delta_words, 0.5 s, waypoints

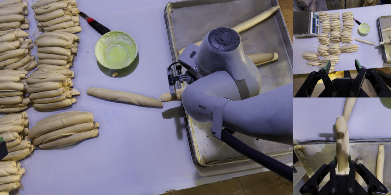R 171 913 312, 1 100 -1, -15 1 99, 43. L -345 611 95, -8 87 49, 99 1 15, 88. Camera 1014, 0 95 31, 100 0 0

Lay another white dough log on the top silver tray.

R right 154 down 1 away 5 tipaway 1 ccw 7 close 1
